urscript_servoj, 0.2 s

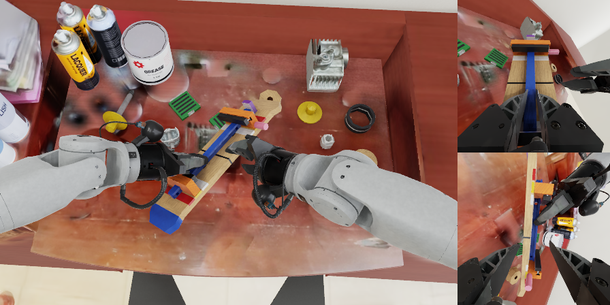R joints -154 31 148 -126 5 3 25, 412 -13 187, 41 65 -64, 34 55 77, 60. L joints 154 27 -133 -114 -130 20 -7, 422 64 142, 30 -76 -58, -42 -65 63, 18. Camera 103 -12 972, 38 2 -93, 6 -100 0
servoj([-2.6907, 0.5326, 2.5832, -2.1916, 0.0809, 0.0541, 0.4446]) # right
rq_move(70) # right
servoj([2.6881, 0.4684, -2.3283, -1.9892, -2.2642, 0.3568, -0.1274]) # left
rq_move(200) # left

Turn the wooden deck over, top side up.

rq_move(69) # right
servoj([2.6910, 0.4513, -2.3476, -1.9982, -2.2857, 0.3773, -0.1114]) # left
rq_move(255) # left
